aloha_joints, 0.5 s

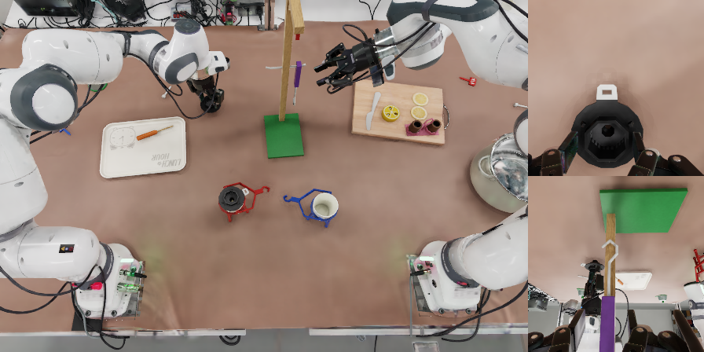R joints 22 14 -3 -116 74 121 58, 535 -139 254, -7 85 -52, -100 -8 -1, 45. L joints 0 41 -30 -100 27 134 -16, 589 237 43, 0 0 -100, -44 -90 0, 58. Camera -92 24 1045, 36 1 -93, 0 -100 -1
[-0.009, 0.714, -0.519, -1.740, 0.464, 2.337, -0.280, 0.68, 0.382, 0.248, -0.048, -2.023, 1.287, 2.108, 1.005, 0.53]

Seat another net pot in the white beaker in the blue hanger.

[-0.009, 0.714, -0.519, -1.739, 0.464, 2.337, -0.280, 0.21, 0.385, 0.257, -0.050, -2.014, 1.289, 2.113, 1.006, 0.53]
